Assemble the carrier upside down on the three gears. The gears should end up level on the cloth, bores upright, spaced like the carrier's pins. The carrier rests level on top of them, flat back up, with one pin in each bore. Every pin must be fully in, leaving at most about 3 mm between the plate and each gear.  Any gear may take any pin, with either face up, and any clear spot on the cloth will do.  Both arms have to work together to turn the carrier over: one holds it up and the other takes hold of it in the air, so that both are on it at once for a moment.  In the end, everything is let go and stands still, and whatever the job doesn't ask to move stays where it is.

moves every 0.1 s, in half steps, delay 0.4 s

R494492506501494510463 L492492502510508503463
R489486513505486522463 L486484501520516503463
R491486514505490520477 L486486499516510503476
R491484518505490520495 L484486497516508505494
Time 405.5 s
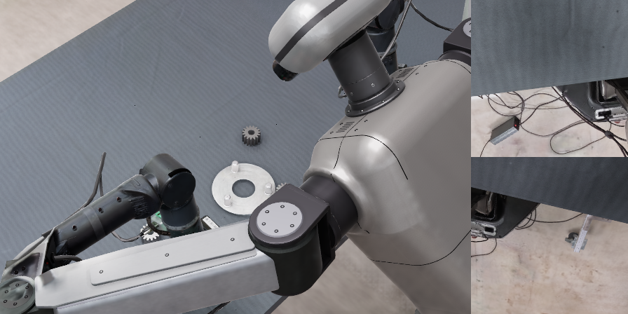C552 R575774494522595477552509585097 L480776403516598491578493562097

R487482519505486524500 L482482501522516505500
R491484516505492518500 L486486499516510503500
R491484516505492520500 L484486499516508503500
R487482517506486526500 L484482501522516503500
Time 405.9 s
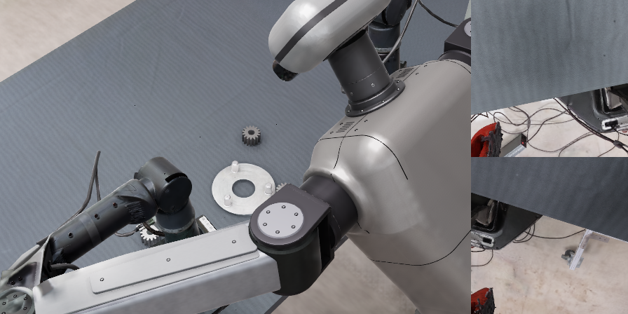C552 R574772496514597479545513589061 L478774403514599499583489554061

R491486516507492520500 L486484499516508503500
R493484516505492518500 L484486497516506505500
R489482517505486524500 L484482501522516505500
R491484516505492520500 L486486497516510503500
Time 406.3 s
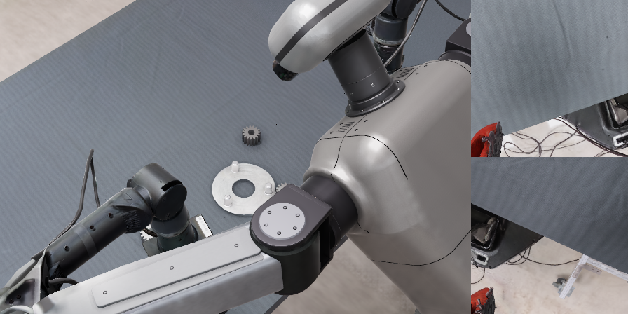C552 R571770498501598481534518592061 L475771404512599510589485542061

R493484516505494518500 L484486497516506503500
R489482517505488524500 L484482503520514503500
R491486516505492518500 L484486499514508503500
R495484518505494518500 L484486497516508503500
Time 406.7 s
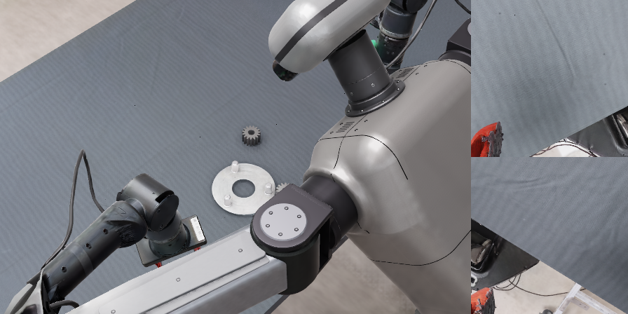C552 R569767501489598482524520595061 L471768405511597521593483532061

R489480517507488524500 L482482501522514505500
R493486516505494518500 L482486497516506503500
R493486518505494518500 L482486497514506501500
R489482519505488524500 L482482501520514503500
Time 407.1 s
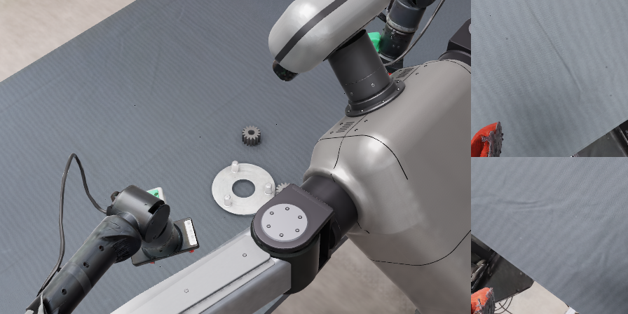C552 R567764503477596483513521597061 L469765405511594532596482520061

R493486516503494518500 L484486499516508503500
R495486516503496518500 L484488497516506501500
R491482516505488524500 L484482501520514503500
R495488514503492516500 L484488497514506501500
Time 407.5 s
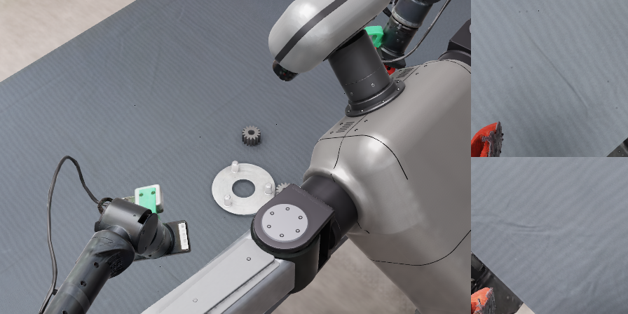C552 R565761505464592482501519598061 L466761406512590543598483507061

R497488516501494516500 L482488497516506501500
R491484514503488522500 L482482501520514503500
R495488514503494516500 L484488497514506501500
R497490514503494516500 L486488499514508501500
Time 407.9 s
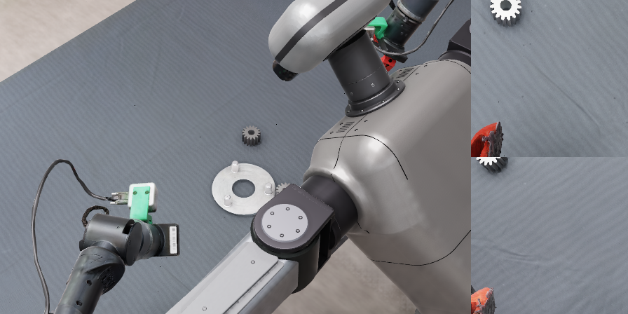C552 R562758508452586482491516598061 L463758407514584553599486496061

R491484514503486522500 L486484499520514503500
R497490512501492516500 L484490499514508501500
R495490514501494516500 L484490497514508501500
R491486514503488522500 L484484501520514503500
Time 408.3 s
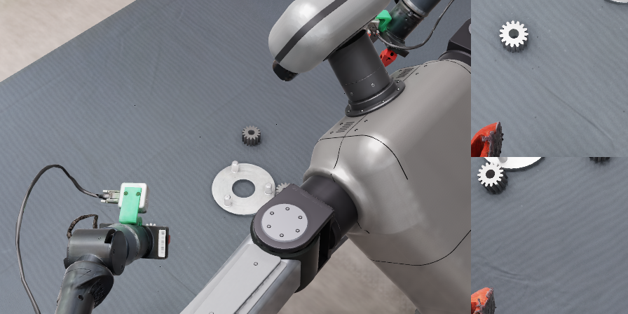C552 R560755510443579479482512598061 L459754407517577561598490486061

R495490512501492516500 L486488499514508501500
R497492512501492514500 L484490499514508501500
R491486512503486522500 L484484501520514503500
R493490512501492516500 L484490499514508499500
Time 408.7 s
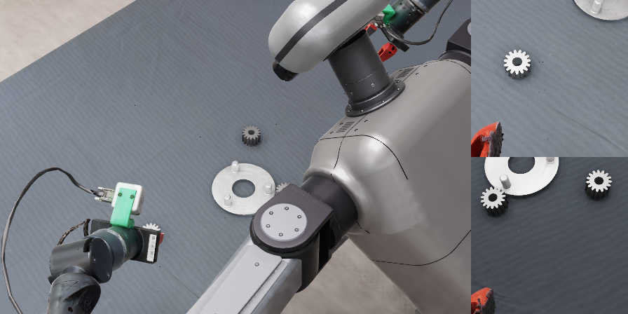C552 R558751512433570475471507596061 L457751408522570568596495474061

R500502506 L492498498
hold
hold
hold
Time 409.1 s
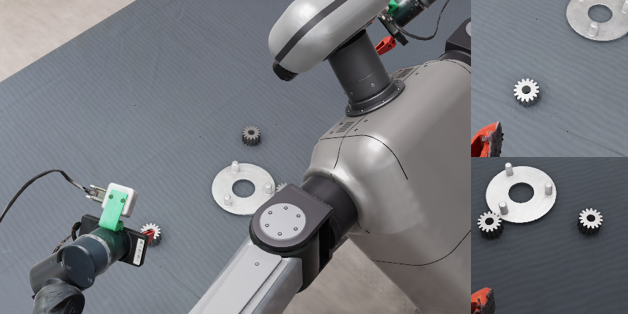C552 R556748515426561471463500593061 L454748408527561574594501465061

hold
hold
hold
hold
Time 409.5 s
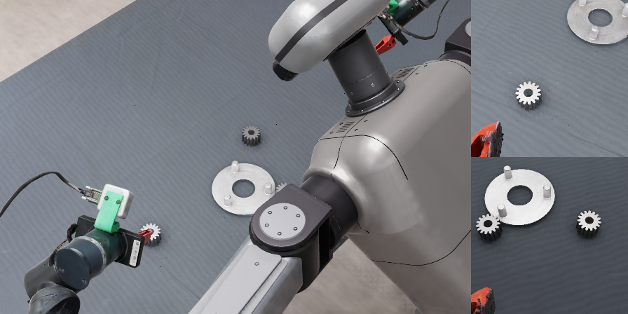C552 R556749515426560470463500593061 L453748408528560575593501465061

R496504504
R481516515500496500500
R458536530500492500500
R432560536500486500500
R410586529498482500500
R391610518496478500500
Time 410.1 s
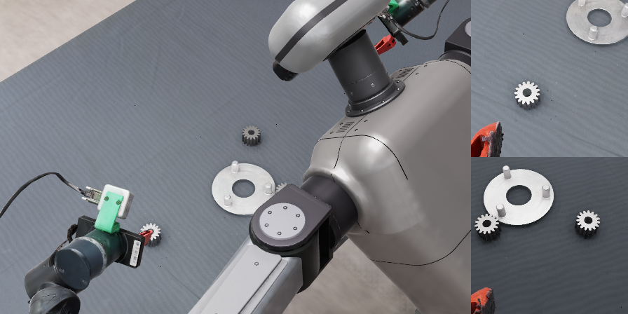C552 R556749516426560471463500593061 L453748408528560575594500465061

R378630495494476500500
R371642471492478500500
R377644445490478501500
R388638427490480501500
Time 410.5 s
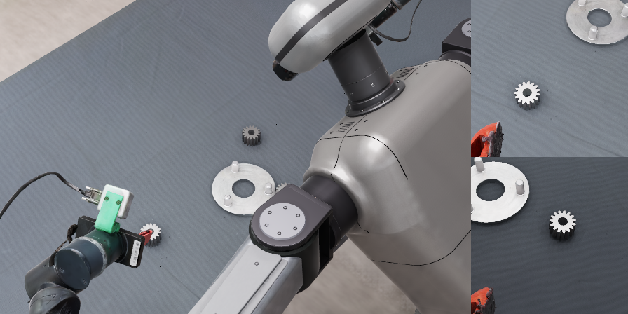C552 R544761526427560468458497591061 L453748408528560575594500465061

R404624420490484501500
R426596424492486502500
R453562441494490500500
R476528465496494500500
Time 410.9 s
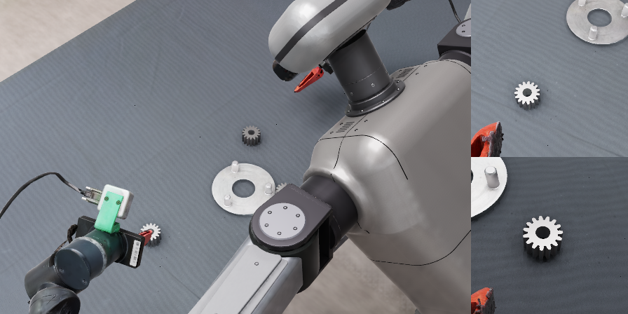C552 R522786526430559459448497585061 L453748408528560575594500465061

R493508488
hold
hold
hold
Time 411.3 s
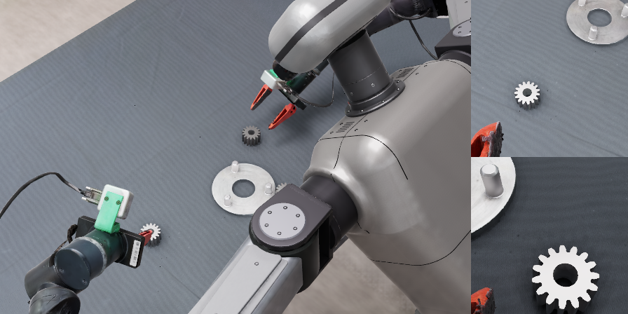C552 R510802515433556452442500582061 L453748408528560575594500465061

R492508498
R484518495
R478524493
R477524487
R483514489
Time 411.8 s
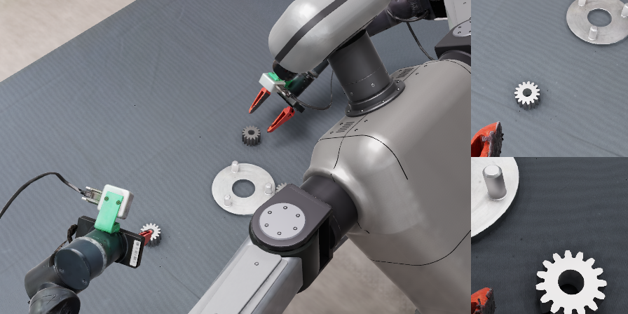C552 R509802514433556452442500581061 L453748408528560575594500465061

R487516487
R487522489
R487528487
R489518485
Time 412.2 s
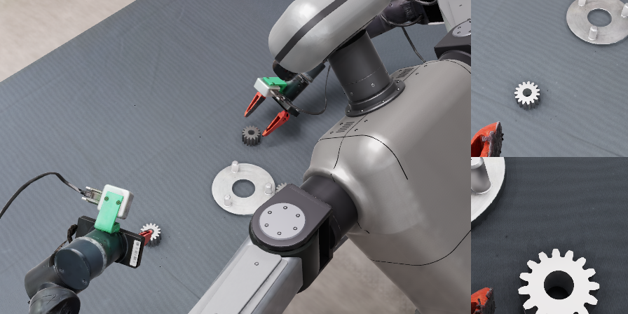C552 R506806514433557452442500582061 L453748408528560575594500465061

R493514488
R492512492
R494510494500500500460
R496504494500500502460
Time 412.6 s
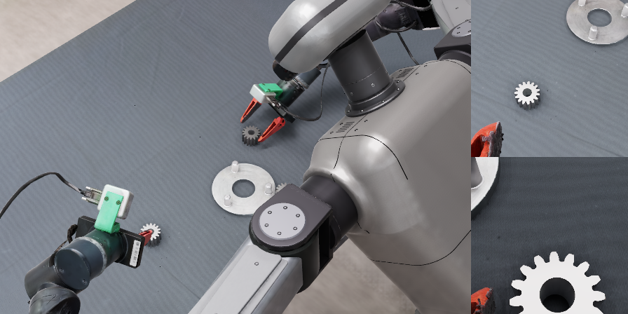C552 R504810513433557452442500582061 L453748408528560575594500465061

R498500496500500502460
R498500498500500500460
R500500498500500500460
R500500498500498500460
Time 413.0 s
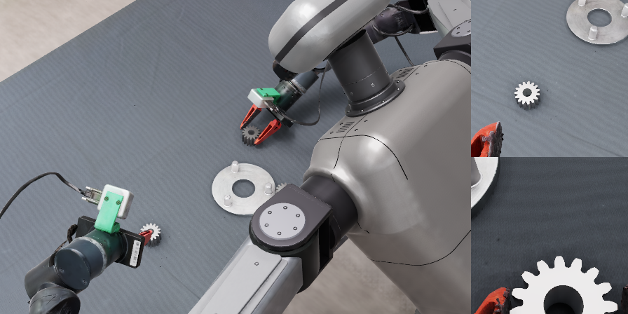C552 R503812512433556452442500582044 L453748408528560575594500465061

R500488498
R500476498
R500468500
R496460506
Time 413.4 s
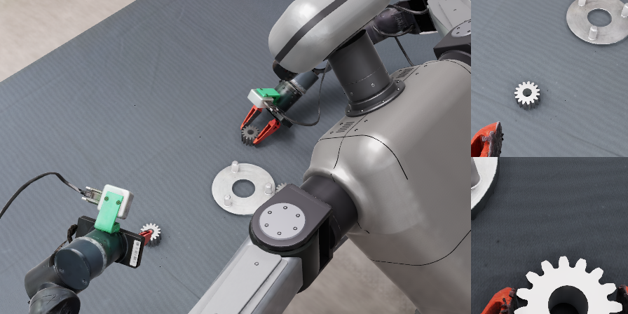C552 R503812512432556452442500582042 L453748408528560575594500465061

R495456510
R496456508
R496458508
R496458508
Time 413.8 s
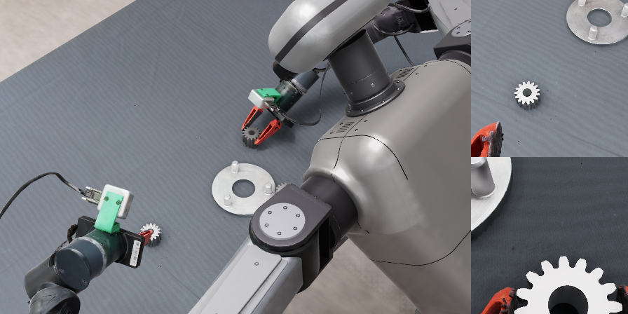C552 R504810510434557451441501581042 L453748408528560575594500465061

R496468508
R496478508
R496488506
R496490504
